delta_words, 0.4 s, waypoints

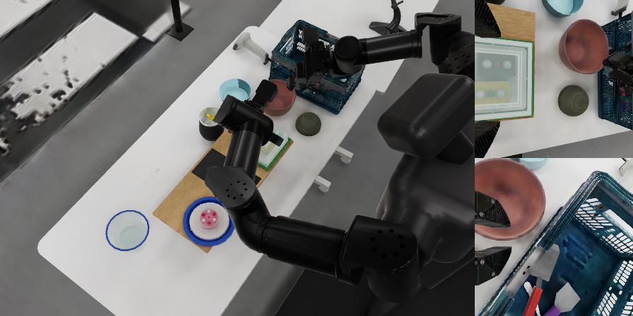R 208 1223 1012, -14 93 33, 99 12 8, 25. L 80 1172 783, 29 87 40, 82 0 -58, 102. Camera 1332, 0 86 51, 100 0 0

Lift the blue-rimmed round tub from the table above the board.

R left 3 down 33 away 3 tipaway 0 close 1 L left 15 up 23 near 13 tipleft 1 close 1
